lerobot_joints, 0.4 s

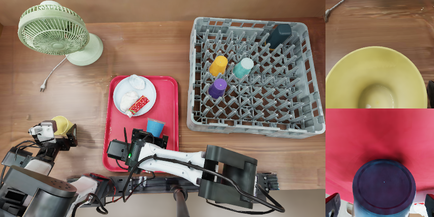R joints 75 116 76 -49 34 -91, 187 74 50, 53 -15 -83, 25 97 -1, 83. L joints 65 83 21 5 54 52, 221 425 64, 86 -3 -50, -3 -100 1, 93. Camera 65 30 783, 30 0 -96, -2 -100 -1
{"right_j1.pos": 75.2, "right_j2.pos": 115.7, "right_j3.pos": 75.5, "right_j4.pos": -49.5, "right_j5.pos": 33.8, "right_j6.pos": -91.4, "right_grip.pos": 88, "left_j1.pos": 65.2, "left_j2.pos": 83.1, "left_j3.pos": 20.7, "left_j4.pos": 4.8, "left_j5.pos": 53.7, "left_j6.pos": 52.3, "left_grip.pos": 98}

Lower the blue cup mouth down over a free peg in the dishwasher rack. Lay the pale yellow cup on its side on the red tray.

{"right_j1.pos": 75.3, "right_j2.pos": 118.2, "right_j3.pos": 75.3, "right_j4.pos": -48.6, "right_j5.pos": 33.9, "right_j6.pos": -88.8, "right_grip.pos": 89, "left_j1.pos": 64.6, "left_j2.pos": 88.2, "left_j3.pos": 20.7, "left_j4.pos": 9.6, "left_j5.pos": 52.2, "left_j6.pos": 51.2, "left_grip.pos": 99}
